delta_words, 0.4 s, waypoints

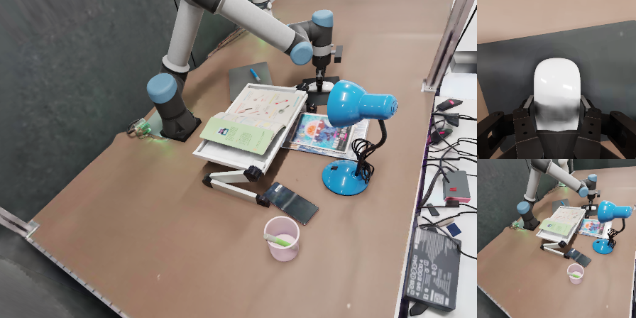R 231 703 1034, 0 100 1, -31 1 -95, 51. Camera 729, -15 72 67, 98 20 0

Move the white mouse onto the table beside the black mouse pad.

R up 25 tipaway 0 close 40
